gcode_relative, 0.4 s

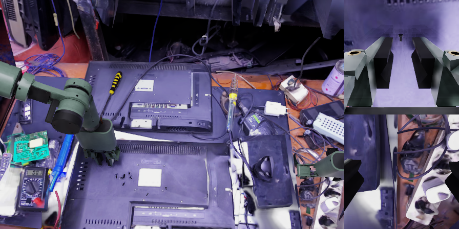R 400 -456 123, 24 1 -97, -2 -100 -1, 75. L 424 146 102, 0 0 -100, -4 -100 0, 19. Camera 11 -75 967, 56 3 -83, 6 -100 0

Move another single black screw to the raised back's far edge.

T2 G91 G1 X-0.6 Y-1.5 Z10.3 A0.0 B0.0 C0.0 S20.5
